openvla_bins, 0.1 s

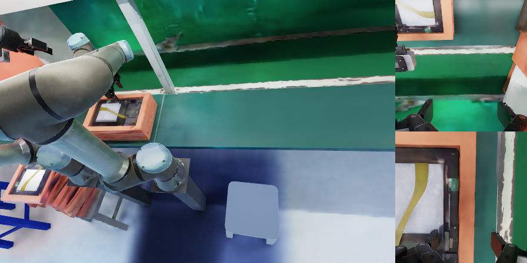R -401 -195 1058, 19 48 86, 9 -88 47, 75. L -646 -329 866, 21 0 98, -98 -2 21, 88. Camera 1612, -19 -48 -86

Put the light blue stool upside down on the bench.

143 130 116 128 128 128 219 128 128 128 128 128 128 255
